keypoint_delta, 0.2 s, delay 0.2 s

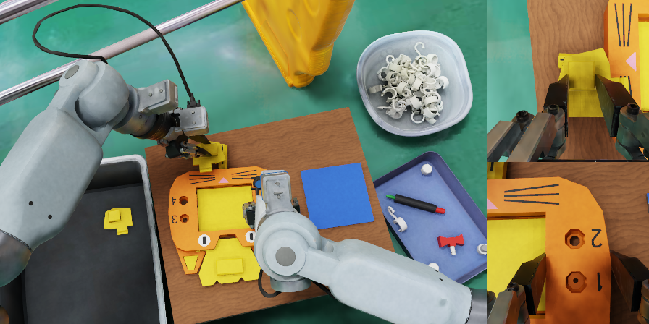R 47 1023 303, -5 88 47, 99 0 10, 55. L -70 985 400, 50 86 6, 11 0 -99, 23. Camera 1193, 0 94 35, 100 0 0

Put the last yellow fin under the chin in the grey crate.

R500500500515500502486500499 L404496436486507517488507486
